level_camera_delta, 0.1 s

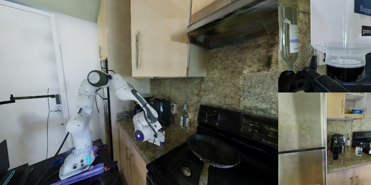R 182 413 769, 54 25 80, -83 -1 56, 87. Camera 563, 0 14 99, 100 1 0

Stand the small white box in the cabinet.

R500500500500500500501
